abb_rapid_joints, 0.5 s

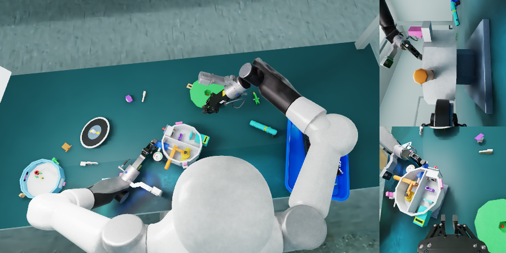R joints 93 30 -108 -63 64 23 61, 494 -44 182, -10 65 -75, 97 -9 -22, 16. L joints -49 56 119 -82 21 7 66, 399 183 74, 74 -67 5, 4 -3 -100, 36. Camera 8 51 1260, 36 -2 -93, -9 -100 -1
T_ROB_R: MoveAbsJ [92.5,30.5,-107.8,-63.1,64.1,23.0,61.1], vmax, fine, tool0;
T_ROB_R: g_MoveTo 15.8;
T_ROB_L: MoveAbsJ [-49.4,56.0,119.3,-82.3,21.4,7.0,65.9], vmax, fine, tool0;
T_ROB_L: g_MoveTo 35.8;

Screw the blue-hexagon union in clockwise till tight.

T_ROB_R: g_MoveTo 15.5;
T_ROB_L: MoveAbsJ [-63.0,68.6,121.7,-101.3,19.8,4.9,36.2], vmax, fine, tool0;
T_ROB_L: g_MoveTo 36.9;
